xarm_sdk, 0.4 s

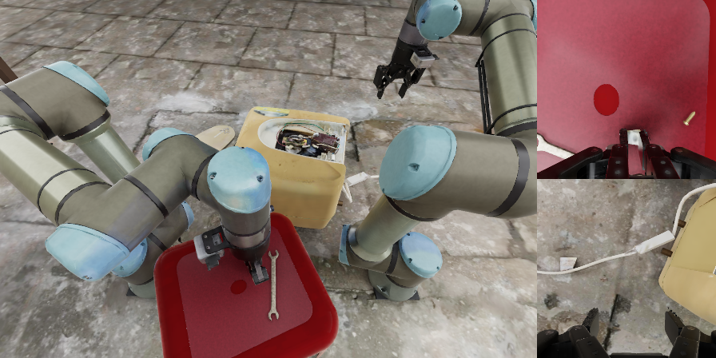R 451 -377 399, -1 0 -100, -17 99 0, 70. L -76 41 339, 0 0 -100, 92 39 0, 14. Camera -271 1 888, 61 1 -79, 1 -100 -1
right.set_servo_cartesian([450.7, -377.0, 399.2, 179.8, -0.4, -170.4])
right.set_gripper_position(682)
left.set_servo_cartesian([-76.5, 41.4, 339.1, 179.7, -0.1, 112.7])
left.set_gripper_position(133)

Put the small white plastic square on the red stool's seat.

right.set_servo_cartesian([450.6, -376.7, 399.2, 179.8, -0.4, -170.4])
right.set_gripper_position(681)
left.set_servo_cartesian([-75.7, 42.0, 337.2, 179.6, -0.2, 112.7])
left.set_gripper_position(279)
